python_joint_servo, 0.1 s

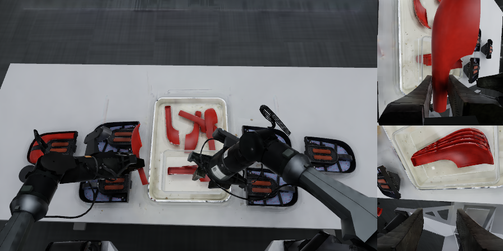R joints 36 84 -55 33 54 37, 181 -32 151, -10 47 -88, -32 -85 -42, 43. L joints 4 65 -33 -56 56 22, 218 147 170, 27 -65 -71, 0 -74 68, 20. Camera 1 -2 856, 43 1 -90, 0 -100 -2
right.servo_j([0.630, 1.474, -0.955, 0.568, 0.945, 0.638])
right.gripper.move(0.043)
left.servo_j([0.062, 1.135, -0.577, -0.970, 0.985, 0.377])
left.gripper.move(0.020)

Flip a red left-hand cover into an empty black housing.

right.servo_j([0.666, 1.486, -0.974, 0.495, 0.943, 0.600])
right.gripper.move(0.044)
left.servo_j([0.086, 1.121, -0.580, -0.918, 1.004, 0.264])
left.gripper.move(0.000)
